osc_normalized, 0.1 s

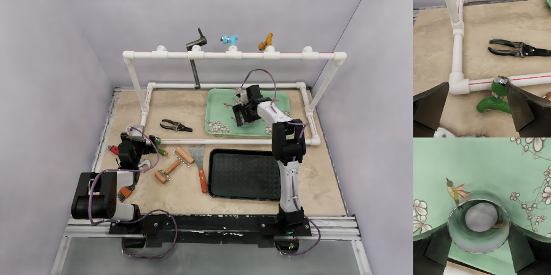R 513 -185 28, 44 20 -88, 39 -92 -1, 80. L 366 302 96, 97 -7 -25, -8 -100 -4, 90. Camera -164 -8 998, 51 2 -86, 1 -100 -2

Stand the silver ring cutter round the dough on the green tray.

[0.001, 0.000, 0.022, 0.000, 0.000, 0.000, -1.00, 0.000, 0.000, 0.000, 0.000, 0.000, 0.000, -1.00]
